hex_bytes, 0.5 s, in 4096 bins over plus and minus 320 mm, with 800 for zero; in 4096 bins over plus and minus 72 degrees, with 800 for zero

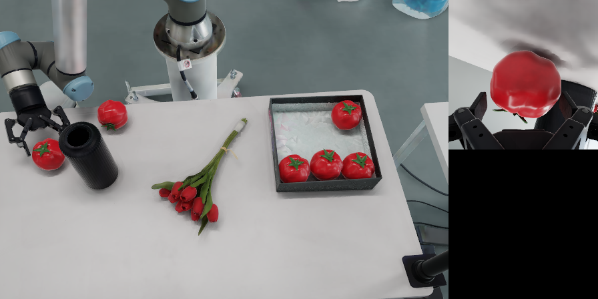R -450 921 490, 37 44 -82, 79 32 53, 88. Camera 973, 1 88 47, 100 -1 0

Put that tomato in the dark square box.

79F7D9761800800800000
